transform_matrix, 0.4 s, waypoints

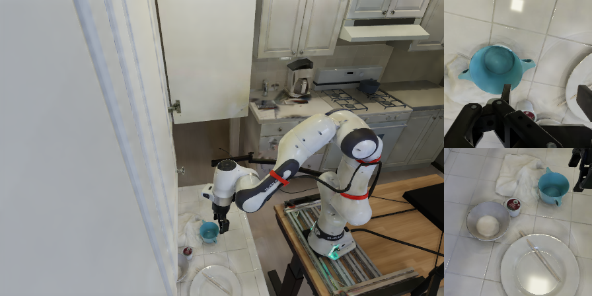R 501 -111 176, 11 2 -99, -9 100 1, 75. Camera 656 510 1082, -21 -77 -60, -96 26 0
matrix: -0.989 -0.092 0.112 0.501 -0.091 0.996 0.022 -0.111 -0.113 0.011 -0.994 0.176; gripper: 0.075

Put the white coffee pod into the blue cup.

matrix: -0.962 -0.240 0.130 0.596 -0.237 0.971 0.039 -0.107 -0.136 0.006 -0.991 0.120
